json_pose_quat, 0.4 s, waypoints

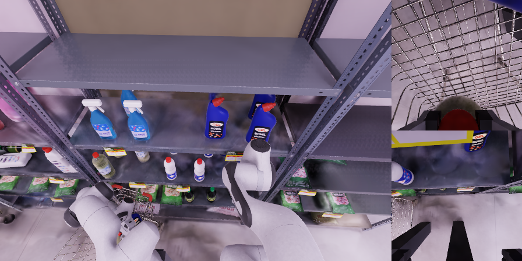R 334 -227 318, 4 0 -100, -2 -100 0, 78. L 194 536 -333, -55 29 -78, -49 -87 3, 30. Camera -82 -20 1149, 64 4 -76, 5 -100 0
{"right": {"position": [0.334, -0.227, 0.318], "rotation": [0.001, -1.000, 0.012, -0.018], "gripper": 0.078}, "left": {"position": [0.194, 0.536, -0.333], "rotation": [0.070, -0.911, 0.246, 0.323], "gripper": 0.030}}

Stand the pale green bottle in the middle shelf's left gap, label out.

{"left": {"position": [0.164, 0.522, -0.163], "rotation": [0.084, -0.879, 0.176, 0.435], "gripper": 0.000}}
